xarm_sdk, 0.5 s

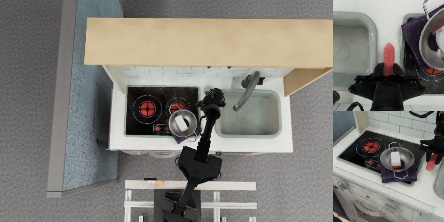R 340 -98 94, -2 1 -100, -6 100 1, 20. Camera 127 38 1120, 19 1 -98, 4 -100 -1
arm.set_servo_cartesian([339.8, -97.6, 94.0, 179.6, -1.2, -176.4])
arm.set_gripper_position(303)

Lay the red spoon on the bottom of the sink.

arm.set_servo_cartesian([250.4, -174.7, 111.7, 179.7, -0.2, -156.8])
arm.set_gripper_position(0)
